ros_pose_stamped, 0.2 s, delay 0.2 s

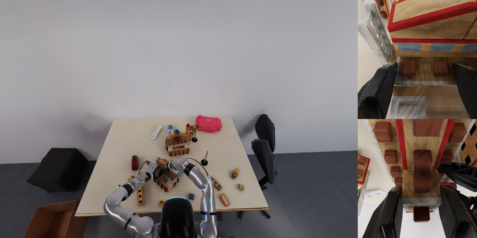R 353 65 130, 31 40 -86, -79 61 -1, 31. L 354 127 90, 68 -53 -51, -62 -79 1, 58. Camera -61 -8 1004, 70 1 -72, 2 -100 1
right_pose: {position: {x: 0.3528, y: 0.0654, z: 0.1300}, orientation: {x: -0.427, y: 0.865, z: 0.113, w: 0.237}}
right_gripper: {position: 0.0312}
left_pose: {position: {x: 0.3540, y: 0.1274, z: 0.0901}, orientation: {x: 0.822, y: -0.282, z: 0.468, w: 0.164}}
left_gripper: {position: 0.0585}

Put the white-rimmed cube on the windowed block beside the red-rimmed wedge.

right_pose: {position: {x: 0.3534, y: 0.0668, z: 0.1316}, orientation: {x: -0.427, y: 0.864, z: 0.115, w: 0.241}}
right_gripper: {position: 0.0000}
left_pose: {position: {x: 0.3560, y: 0.1261, z: 0.0925}, orientation: {x: 0.819, y: -0.281, z: 0.472, w: 0.164}}
left_gripper: {position: 0.0555}
